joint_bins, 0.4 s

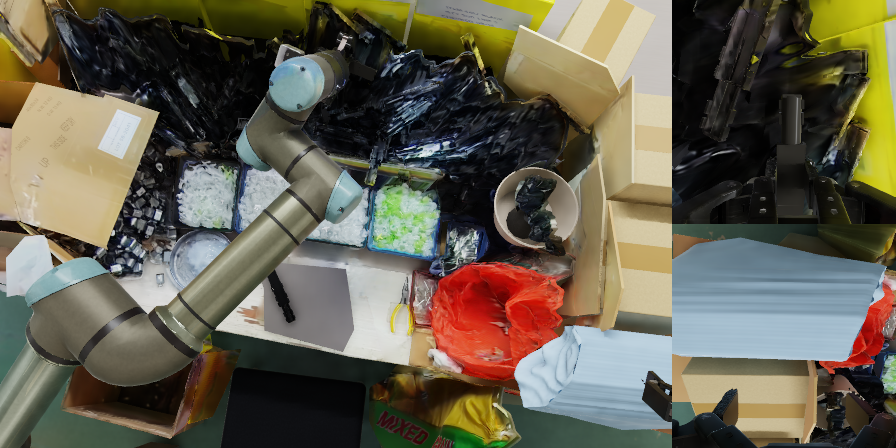R joints 45 -127 111 -94 -71 -41, 368 -531 410, 46 1 -89, -1 100 1, 87. L joints 52 -32 28 -123 -78 75, 899 21 269, 60 -19 -78, 74 -24 63, 24. Camera 309 -32 1293, 25 3 -97, 12 -99 0

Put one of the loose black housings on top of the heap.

128 128 128 128 128 128 254 128 127 132 125 128 128 0
